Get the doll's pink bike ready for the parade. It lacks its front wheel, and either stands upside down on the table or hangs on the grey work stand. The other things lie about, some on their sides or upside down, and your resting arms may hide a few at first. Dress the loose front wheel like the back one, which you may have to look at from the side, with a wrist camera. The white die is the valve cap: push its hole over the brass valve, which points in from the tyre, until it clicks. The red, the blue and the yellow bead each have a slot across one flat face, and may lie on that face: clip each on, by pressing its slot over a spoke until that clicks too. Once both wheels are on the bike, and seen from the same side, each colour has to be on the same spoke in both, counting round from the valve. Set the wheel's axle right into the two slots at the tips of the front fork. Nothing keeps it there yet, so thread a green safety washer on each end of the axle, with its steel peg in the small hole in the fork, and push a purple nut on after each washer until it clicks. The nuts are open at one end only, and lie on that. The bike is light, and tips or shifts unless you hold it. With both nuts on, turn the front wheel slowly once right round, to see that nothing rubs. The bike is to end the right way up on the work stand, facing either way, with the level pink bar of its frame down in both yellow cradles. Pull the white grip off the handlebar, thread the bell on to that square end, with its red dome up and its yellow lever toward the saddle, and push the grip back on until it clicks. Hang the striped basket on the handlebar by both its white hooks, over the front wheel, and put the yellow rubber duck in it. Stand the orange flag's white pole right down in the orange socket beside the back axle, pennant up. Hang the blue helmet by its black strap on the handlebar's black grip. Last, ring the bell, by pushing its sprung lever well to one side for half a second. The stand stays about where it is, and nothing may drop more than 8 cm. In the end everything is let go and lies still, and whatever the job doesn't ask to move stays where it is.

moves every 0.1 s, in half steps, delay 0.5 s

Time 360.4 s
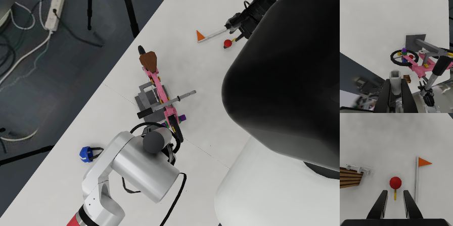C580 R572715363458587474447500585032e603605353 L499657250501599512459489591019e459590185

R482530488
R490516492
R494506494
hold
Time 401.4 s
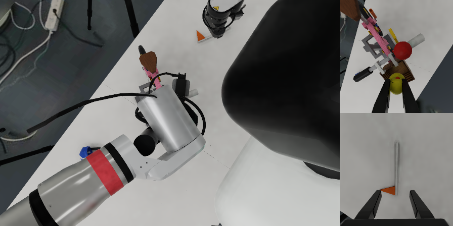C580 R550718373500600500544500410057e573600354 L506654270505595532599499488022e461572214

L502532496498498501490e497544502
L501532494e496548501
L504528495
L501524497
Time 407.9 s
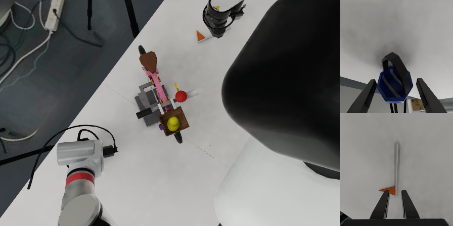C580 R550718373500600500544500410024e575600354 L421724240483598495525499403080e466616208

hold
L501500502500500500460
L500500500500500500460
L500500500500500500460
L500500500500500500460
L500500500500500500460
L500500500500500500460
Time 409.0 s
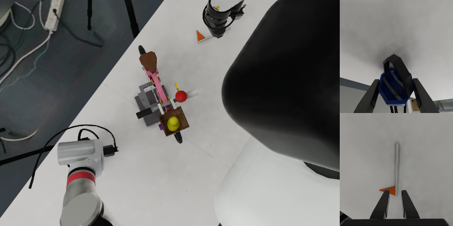C580 R550718373500600500544500410024e575600354 L421724241483598495525500403064e466616208

L500478500
L501456502
L522432514516490484490
L549422527530480466490
L565418536541472453490
L575422544548466449490
L583426541550464445490
L584426540550466445490
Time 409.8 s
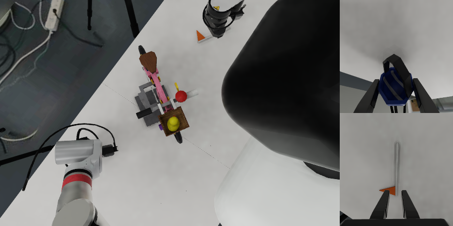C580 R550718373500600500544500410024e575600354 L425717242489599499528502404064e463610203

L582428539548466446490
L581428538547466444490
L581428538547466444490
L581428538549464443490e545548434
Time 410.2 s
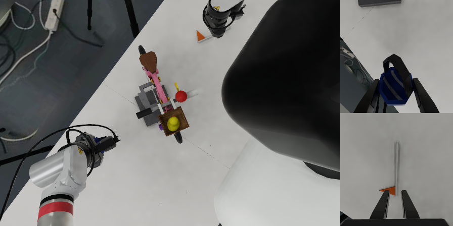C580 R550718373500600500544500410024e575600354 L441700251522592533553517417064e461603188

L577436533544468447490e552556441
L571442530540472452490
L552456523530478466490
L537472516519484475490
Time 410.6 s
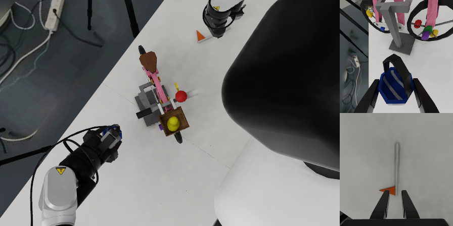C580 R550718373500600500544500410024e575600354 L458684261541560569578517440064e466606174

L517486508509492489490
L506496501
hold
hold
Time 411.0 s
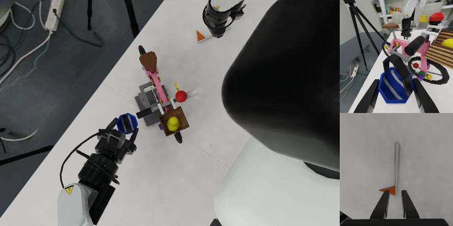C580 R550718373500600500544500410024e575600354 L472672267538523589592502460064e474615164

hold
L513498506498502501490
L525498512495504503490
L537498516
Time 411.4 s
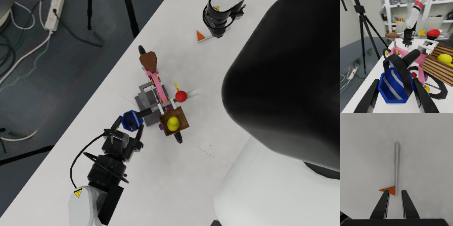C580 R550718373500600500544500410024e575600354 L474670268536517592593499463064e477617162

L537498516
L532508512
L524514508
L515520504
L508522502
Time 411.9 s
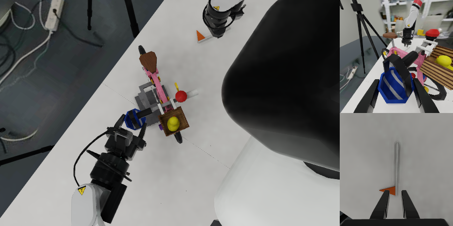C580 R550718373500600500544500410024e575600354 L478670270537520591593500462064e477617162

L504514499
L503506498
hold
hold
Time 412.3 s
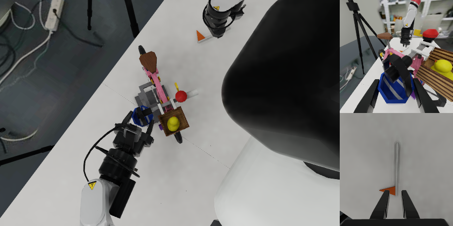C580 R550718373500600500544500410024e575600354 L482671272537520591593500462064e477618163

hold
hold
R500516500499502498500 L503500501500500500514
R500534500495504496500 L502500499500500500511
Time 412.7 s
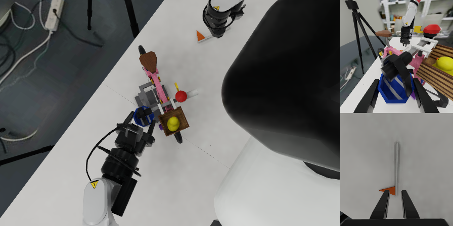C580 R550718373500600500544500410024e575601354 L483674272537520591593500462064e478620164

R500548493495502496500 L500500500500500500509
R501552494
R501546494
R501538494
R499524496
R499514496
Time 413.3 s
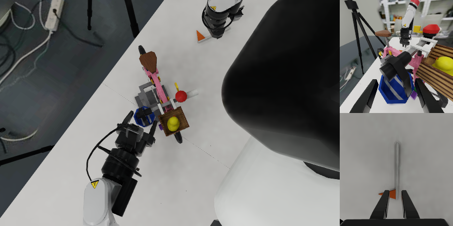C580 R550723374502600498543498410024e574606352 L483674272537520591593500462073e478620163

R498506497e508514494
R497502495e508510497
R497502495
R498502494
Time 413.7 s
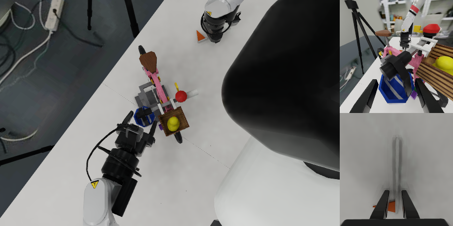C580 R551731373502600498543497410024e573615348 L483674272537520591593500462073e478620163

R499502496
R499502496
R499502496
R499502496
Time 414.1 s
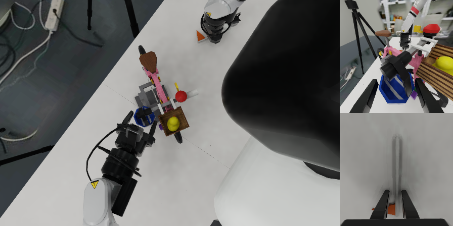C580 R551732373502600498542497409024e574617347 L483674272537520591593500462073e478620164

R499502496497500499477
R499502496497500499477
R499502496500502500490
R499502496500500500495
R499502496499498498495
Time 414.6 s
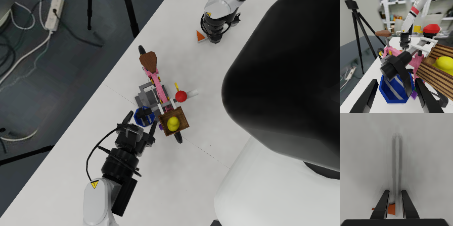C580 R551732373502600498542497409024e574617347 L483674272537520591593500462073e478620164

R499502496
R499502496
R499502496
R499502496
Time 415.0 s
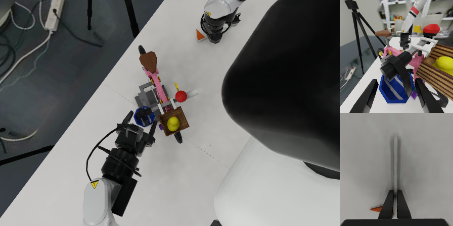C580 R551732373502600498541497409006e574617347 L483674272537520591593500462073e478620164

R499502496
R499502496
R499502496
R499502496
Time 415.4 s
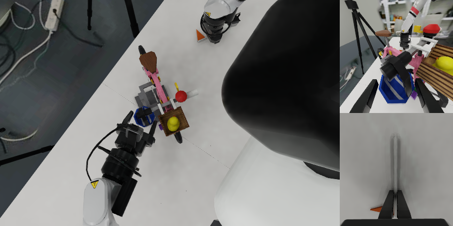C580 R551732373502600498542497409006e575615348 L483674272537520591593500462073e478619163

R499502496
R498480497 L497498488
R497458495498500501496 L491496475
R469430490498504523495 L483494463
R443418476495510539495 L481492457
R424416459493514550495 L482494462
R409418455494516559495 L486496468
R409420450492516560495 L492498484
R413420452492518560495 L496500493
R414422451491520562495
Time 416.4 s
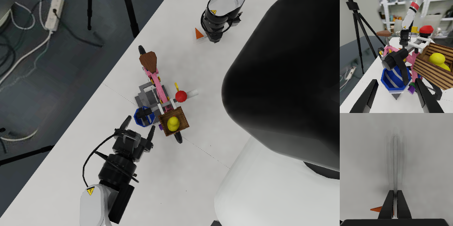C580 R547723369492600495539499408006e579607353 L481672267538519591592500462073e479618161

R414422451491518562495
R414422451492518560495
R414422451492518560495e481524496
R414424447491516559495e461534495
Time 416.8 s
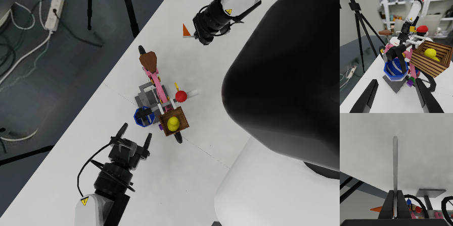C580 R528706359451587494526508404006e589596356 L479672262537520591592500462073e479615158

R413422445494516559495
R417428452493516555495
R427436455493514550495
R445452472497512538495e443538480
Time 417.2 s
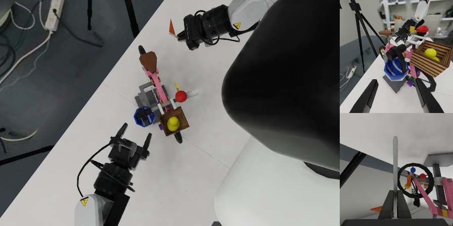C580 R508687347414550500505508400006e593600355 L479672262537520591592500462073e479615157

R461468478496508527495e444522485
R478484493501502512495
R490496499
R497500507
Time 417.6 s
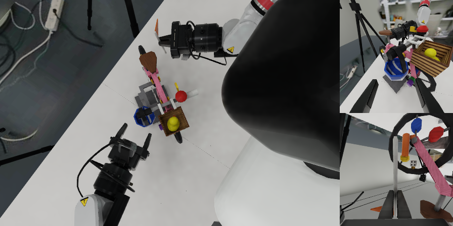C580 R491672336401512509492502400006e585609352 L479672262537520591593500462073e480615157

R496500505
R496500505
R496498505
R497498502
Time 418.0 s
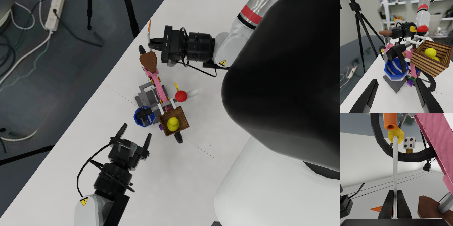C580 R487668333401501512488498401006e579614350 L479672262537520591593500462073e480615157

hold
hold
hold
hold
R501508502
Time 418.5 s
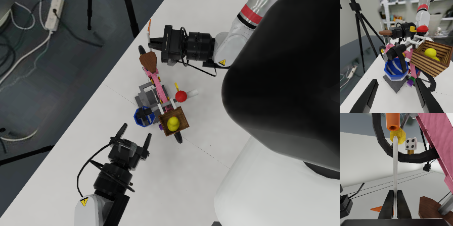C580 R487668333401501512488499401006e579614350 L479672262537520591593500462073e480615157

R501518502501502497495
R503522501
R504522499
R504520499e479504494
R503520498e477502494
R499510498
R500504500
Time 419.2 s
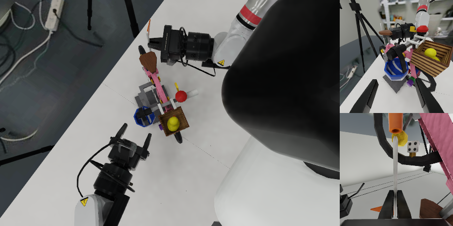C580 R486669334401502512488500401006e578615349 L479672262537520591593500462073e480615157

hold
hold
R502512499
R502522499
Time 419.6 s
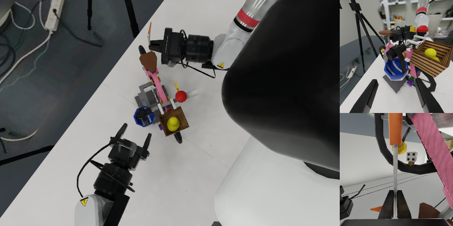C580 R487673334401502512488500401006e575616348 L479672262537520591593500462073e480615157

R503528501500498500495
R504528499
R504518499
R503508501e493498500
Re492494503
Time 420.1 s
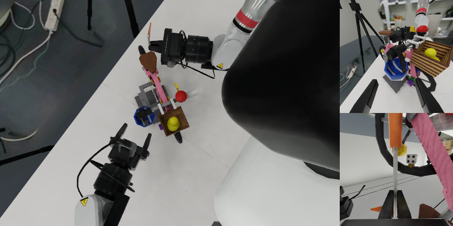C580 R487675334401502513487499401006e575617347 L479672262537520591593500462073e480615157

hold
hold
hold
R500500500499498498514 L500500500500500500469
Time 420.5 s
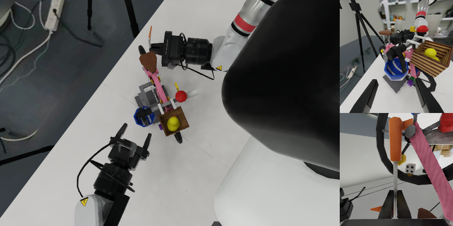C580 R487678334401502512488499401006e574619346 L479672262537520591593500462073e480615157

R500500500499498498511 L500500500500500500469
R501500502502500499508 L500500500500500500481
hold
hold
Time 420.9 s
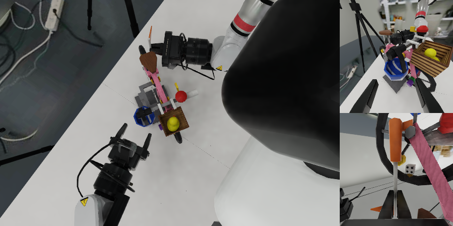C580 R487678334401502511489500401006e573619346 L479672262537520591593500462073e480615157

hold
hold
hold
hold
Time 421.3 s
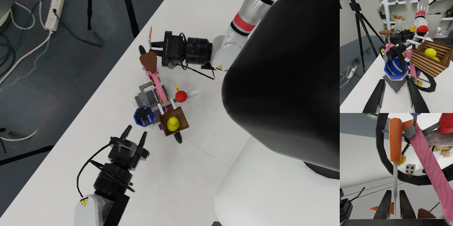C580 R487678334401502511489500401016e573619346 L479672262537520591593500462043e479615157

R509500499 L502492503497498499500
R518498498 L503484505493494500500
R522500497 L506480506490494499500
R522500497 L509480506490494499500
R525500498 L507476507488494501500
R528498498 L508474509488494501500
R532498498 L508468512487492502500
R533498499e502492506 L511464512484490501500
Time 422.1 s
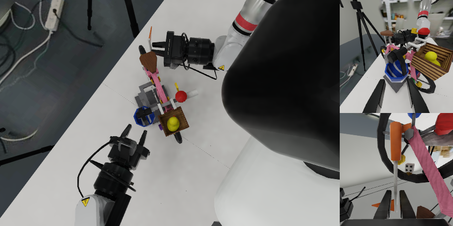C580 R489678334401503511489500401016e574618347 L479669263535523591594498465043e478612156

R534500501e501490504 L512458514482490502500
R532496500 L513458513482490502500
R534494501 L513458516481488503500
R538496503 L512460518478488503500
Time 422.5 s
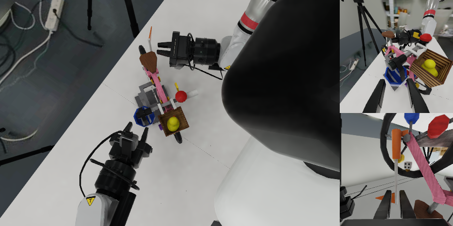C580 R494678333401503511489500401016e577617348 L480664264530530591595495470043e475603156

R538496506 L511456519473484503500e473376585
R537496504 L511452519469480504500e485390575
R537496504e502490506 L509452518463476506500e491408566
R538496506e499488506 L514458514457474505500e496414570
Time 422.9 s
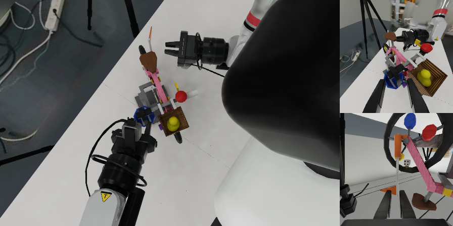C580 R502677333401503511489500401016e579615349 L484656267522543588598490481043e468585162

R536494507 L533472521435464503500e493402637
R541492507 L552484530417456502500e507392705
R527496504 L562512531411454504500e522412745
R510500501 L564534531408454506500e542444761
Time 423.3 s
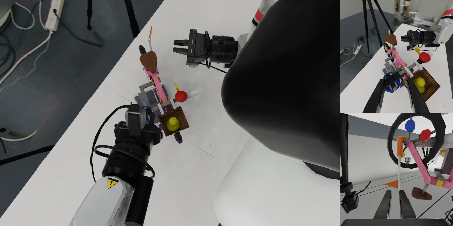C580 R509676335401503511489500401016e582614350 L486650271516551585599489488043e464572172

Re483500499 L558538526425464507500e546482712
Re482498498 L549532523447474504500e538512650
R496500498 L526514517481490501500
L501504504
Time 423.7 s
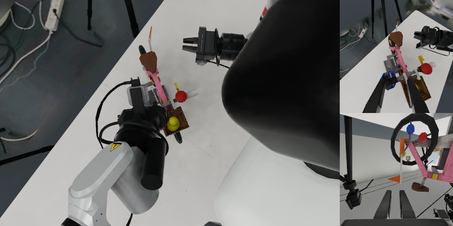C580 R517675336401503511489500401016e583612351 L489648277499577564598487517043e464561196

hold
hold
hold
hold
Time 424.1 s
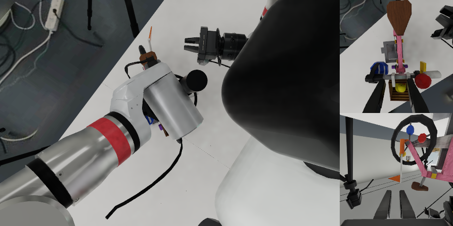C580 R517675336401503511489500401016e582612351 L497654281488594531593500537043e468558224

hold
hold
L500504500
L500506500
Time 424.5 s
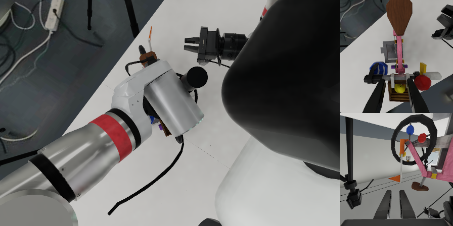C580 R517675336401503511489500401016e582612351 L497654281488594531593500538043e469558225

L503508498e484532494
L502508496500498500500e480542492
L505510497
L503506498
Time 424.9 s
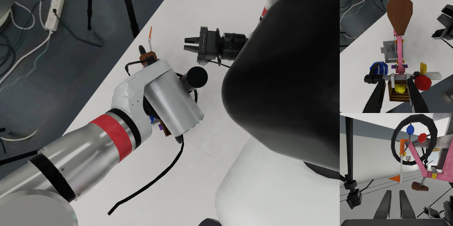C580 R517675336401503511489500401016e582611351 L497654281488594531593500538043e468559225

L502506499e488530493
L502508499e486538493
L503510498
L503508501
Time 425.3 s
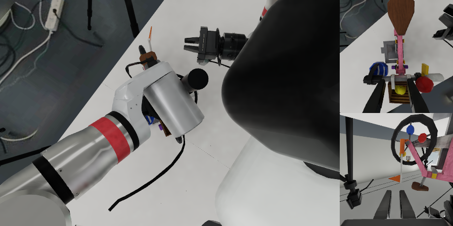C580 R517675336401503511489500401016e582611351 L497655281487594531592500539043e466564225

L501506502
L502506499e492524496
L502506499e491528494
L503508498
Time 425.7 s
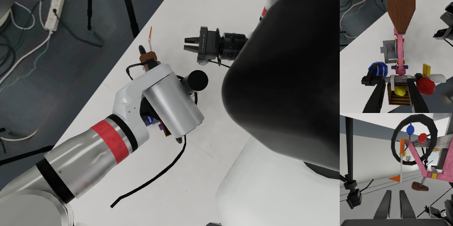C580 R517675336401503511489500401016e582611351 L497656281487594531592500539043e464569224

L502506499
L502506499
L502506499
L502508499
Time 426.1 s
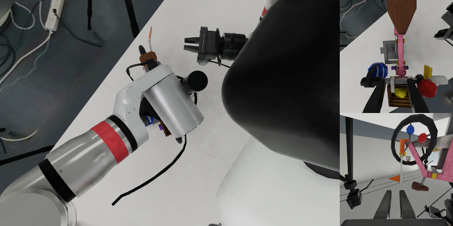C580 R517675336401503511489500401016e582611351 L497657281487594531592500539043e464571224

L502508499
L502504499
L502498499e497508495
L503494501e497508495
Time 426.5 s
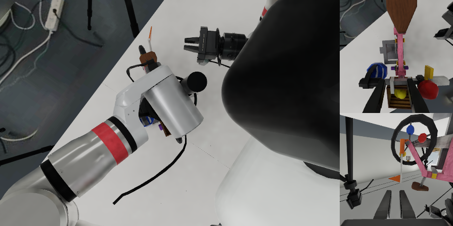C580 R517675336401503511489500401016e582611351 L497658281487594531592500539043e463573223

L503494501
L502494499
L501494497
L500492500
